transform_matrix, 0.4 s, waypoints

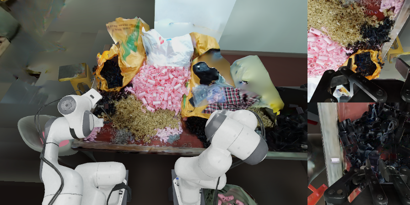R 300 -507 75, 1 10 -100, 100 -9 0, 23. L 352 305 417, 50 -1 -86, 0 100 -1, 88. Camera -143 2 1241, 54 -2 -84, -1 -100 2
right matrix: 0.087 0.996 0.012 0.300 0.991 -0.088 0.097 -0.507 0.098 0.004 -0.995 0.075; gripper: 0.023
left matrix: -0.865 -0.002 0.502 0.352 -0.007 1.000 -0.009 0.305 -0.502 -0.012 -0.865 0.417; gripper: 0.088

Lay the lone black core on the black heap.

right matrix: 0.090 0.996 0.011 0.297 0.991 -0.090 0.102 -0.505 0.103 0.002 -0.995 0.076; gripper: 0.000
